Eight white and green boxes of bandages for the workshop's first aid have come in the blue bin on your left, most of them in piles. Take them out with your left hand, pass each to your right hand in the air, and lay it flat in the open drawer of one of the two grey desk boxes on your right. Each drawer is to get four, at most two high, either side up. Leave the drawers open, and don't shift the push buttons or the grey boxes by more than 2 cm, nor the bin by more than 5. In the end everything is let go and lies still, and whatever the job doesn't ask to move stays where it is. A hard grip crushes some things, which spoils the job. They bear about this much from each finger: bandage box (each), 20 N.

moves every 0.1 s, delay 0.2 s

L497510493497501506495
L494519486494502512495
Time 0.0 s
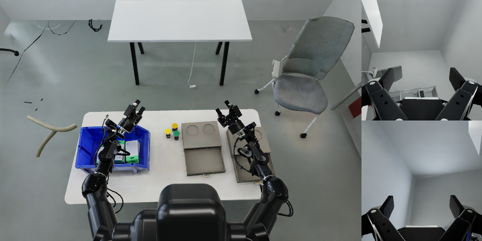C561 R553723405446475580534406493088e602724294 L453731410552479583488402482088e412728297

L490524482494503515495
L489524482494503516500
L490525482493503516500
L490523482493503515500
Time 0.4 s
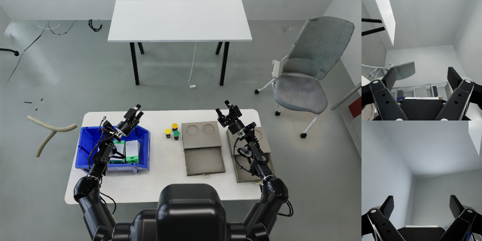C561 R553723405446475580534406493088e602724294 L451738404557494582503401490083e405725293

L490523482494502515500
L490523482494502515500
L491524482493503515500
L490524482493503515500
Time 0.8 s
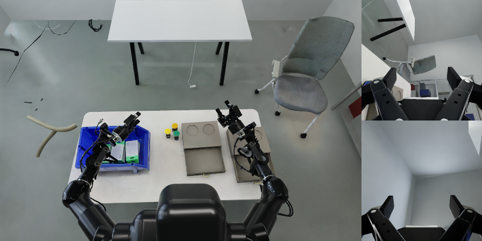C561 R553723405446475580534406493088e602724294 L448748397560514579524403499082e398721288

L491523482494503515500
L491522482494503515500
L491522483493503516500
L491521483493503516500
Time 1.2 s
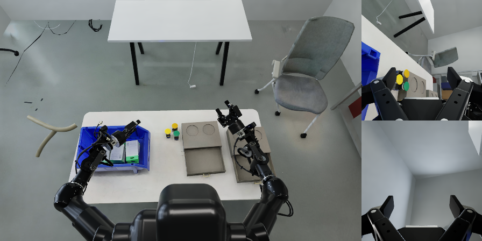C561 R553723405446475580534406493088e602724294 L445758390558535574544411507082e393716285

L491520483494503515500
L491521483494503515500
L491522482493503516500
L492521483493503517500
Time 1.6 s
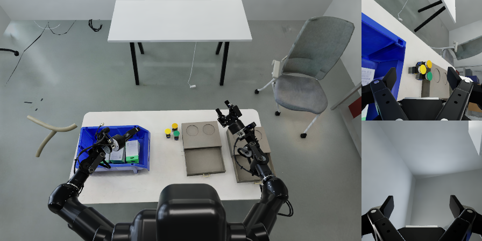C561 R553723405446475580534406493088e602724294 L441767383551554567563424514082e391712283

L492521483493504517500
L492521483493504517500
L492520483492504517500
L494518485493504517500
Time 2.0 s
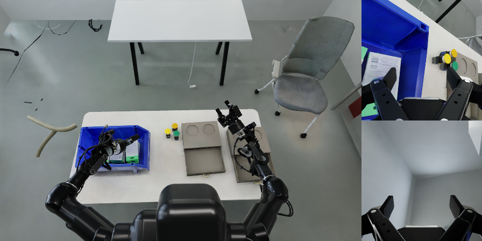C561 R553723405446475580534406493088e602724294 L437777375538572558580443518082e391709284

L499510492496503510500
L500509492496503509500
L496511491494503512500
L499510492495503511500e507490512
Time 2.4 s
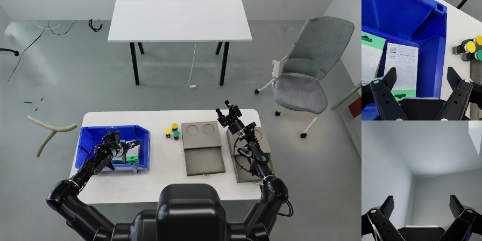C561 R553723405446475580534406493088e602724294 L434783370525583550590462519082e392708286

L500507494496503510500e509487514
L498505495496503510500
L500504497496502509500
L500504497497502507500
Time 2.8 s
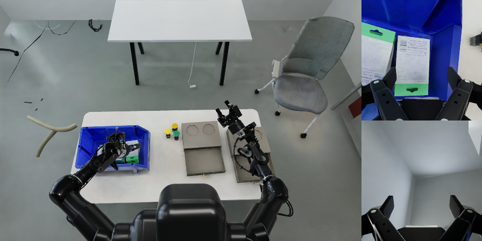C561 R553723405446475580534406493088e602724294 L432787367512590542596478519082e395705290

L499504496496502509500e513484515
L497505496495502511500e520473521
L497502499496503512500
L499499502498502507500
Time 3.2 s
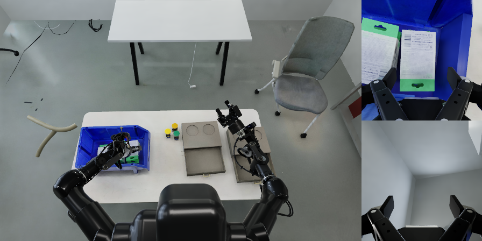C561 R553723405446475580534406493088e602724294 L431790364502593536598491518082e398701295

L501498502500501503500
Le504493503
Le503495502
L502500500
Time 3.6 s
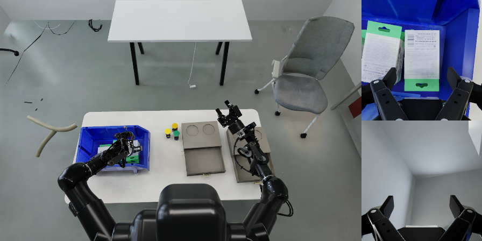C561 R553723405446475580534406493088e602724294 L430790364495594533599500516082e404696300

hold
hold
hold
hold
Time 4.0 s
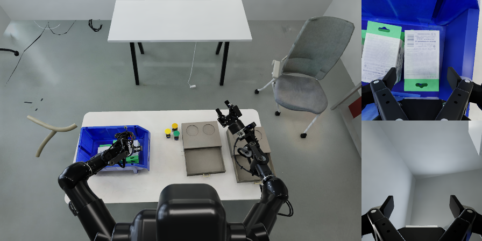C561 R553723405446475580534406493088e602724294 L430790364495594534599500516082e404695300

hold
hold
L500503501
L500505502
L498507502
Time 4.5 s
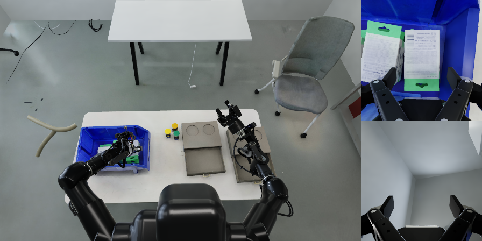C561 R553723405446475580534406493088e602724294 L431790364495594533599500515082e404695301

L498508502e510494506
L498508501e512491508
L498505503
L499505503
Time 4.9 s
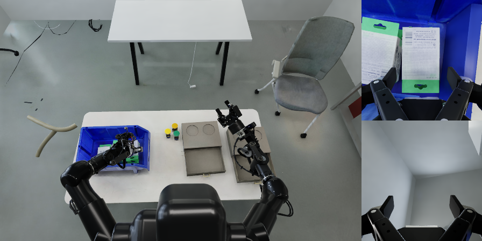C561 R553723405446475580534406493088e602724294 L431793364495594533599500516082e406695302

L499507502
L498509501e510497506
L498508501e511495506
L498505502
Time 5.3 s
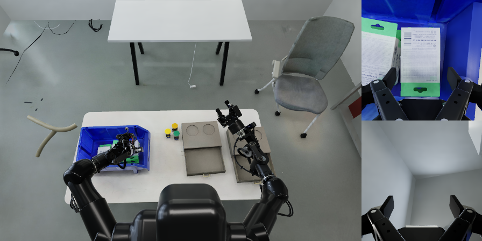C561 R553723405446475580534406493088e602724294 L431796365495594533599500516082e409694304

L499505502
L499506501
L498505501e508498504
L498504501e509496504
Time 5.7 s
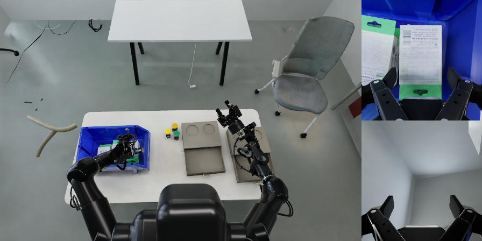C561 R553723405446475580534406493088e602724294 L431798365495594533599500515082e411693305

L499502502
L500502502
L499503501
L498505500
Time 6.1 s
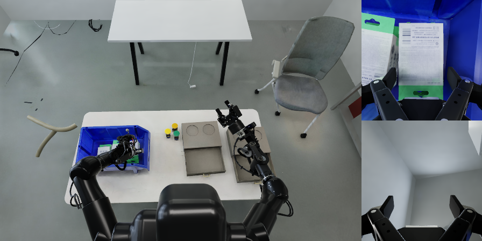C561 R553723405446475580534406493088e602724294 L431800365495594533599500515082e414693307

L498505501500500500495
L498504501500500500495e507499503
L498503500500500500495e508497504
L499502502500501501495
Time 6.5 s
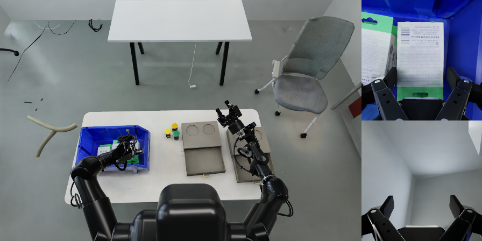C561 R553723405446475580534406493088e602724294 L431801365495594533599499516080e414694307

L500501502500500501495
L499500501500500500495
L499500500500500500495
L498500500500500500495
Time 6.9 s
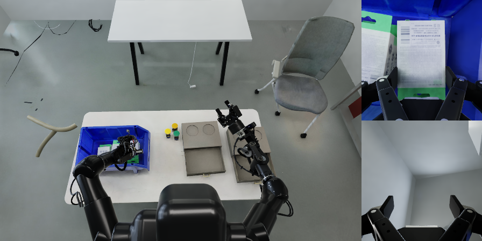C561 R553723405446475580534406493088e602724294 L431802365495594533599500515073e416693308

L498500500500500500495
L498500500500500500495
L499500500500500500495
L499500500500500500495
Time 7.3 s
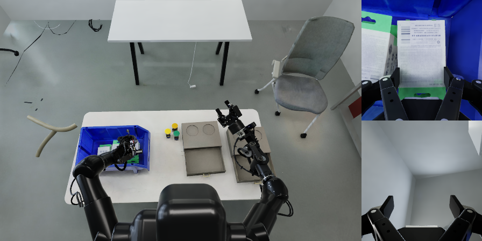C561 R553723405446475580534406493088e602724294 L431802365495594533599500515067e416693308

L499500500500500500495
R494504492498498499500 L501485500500499499495
R488508483497495499500 L502470499500499497506
R491508485497496499500 L504472502500499497500
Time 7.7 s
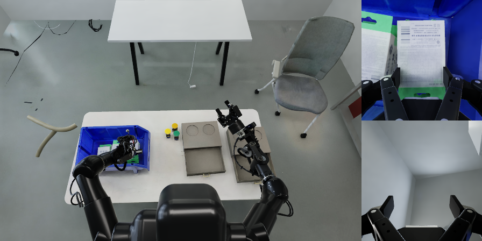C561 R553723405446475580534406494088e602724294 L430801365495594533599500515066e416692308

R491509485497496499500 L507472501499498493500
R488509482497495499500 L512468498498497488500
R491509485497496499500 L508472501500497490500
R491509485497495498500 L509473499500497489500
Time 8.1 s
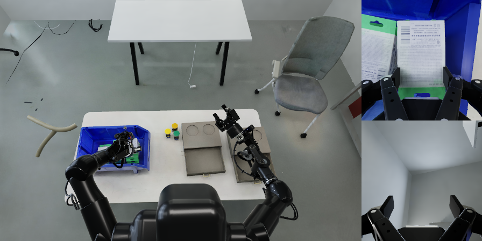C561 R548725398440478577533406499088e605723291 L432791364502595530598493517066e412686304

R488510481496494498500 L514469495498497486500
R491508486497496499500e505503492 L509475500500497490500e493487491
R491509485497496499500e504503491 L511479498500497490500e494490492
R487510480496495499500 L517479492498497487500
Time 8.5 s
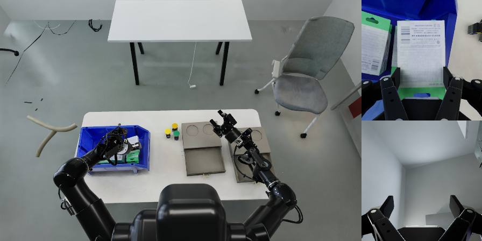C561 R544729392435483574531405506088e608723288 L436780363516594529595477522066e407681299

R484511476496493498500 L521477491498496484500
R485512476496493498500 L521479491498495484500
R485513477495493498500 L520483490498496485500
R484513476495493498500 L520485490498497485500
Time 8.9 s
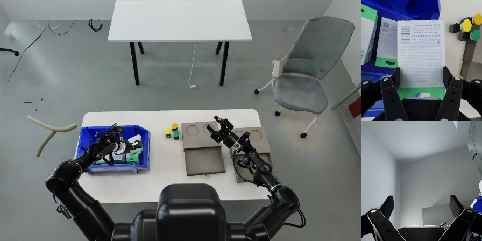C561 R539732384429488569529405512088e610723284 L442773360531591528588461528066e403678295

R485512476496494498500 L521487489497496485500
R484512476496493498500 L521489488497496486500
R484513476495493498500 L521489487498497486500
R485512476495493498500 L521490487498496485500
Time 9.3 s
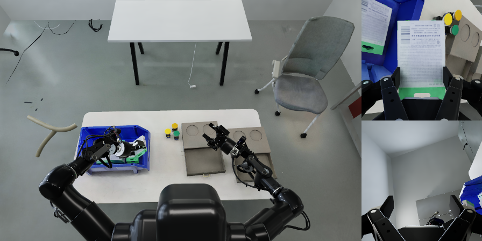C561 R532737375422494563525405521088e612722282 L451768355548583528576445534066e399678291

R485512476495494498500 L521491488498496485500
R485512476496494499500 L521492487497496486500
R484512476496493499500 L521492487497496486500
R484512476495493498500 L521492487498496486500
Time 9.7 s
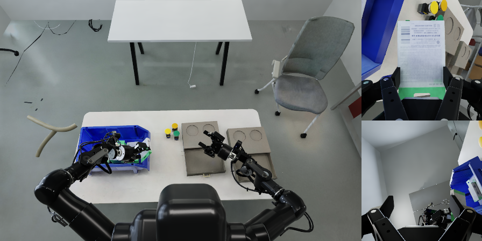C561 R526741365417499555520406528088e614721280 L459764351563573528561432539066e396680288

R484511476495493498500 L521493487498496486500
R485512476496493498500 L521493486497497486500
R485512476496493498500 L521494486497497486500
R484512476495493498500 L522494486497496486500
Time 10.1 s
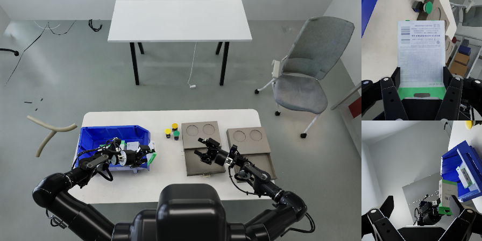C561 R520746356412504547514408536088e614721279 L468761346574560530545422544066e394683286

R483511477495493498500 L522494486497496486500
R482511477495493499500 L522493486497497486500
R479510479495492499500 L522494486497497486500
R477510481495492498500 L522494485497497486500
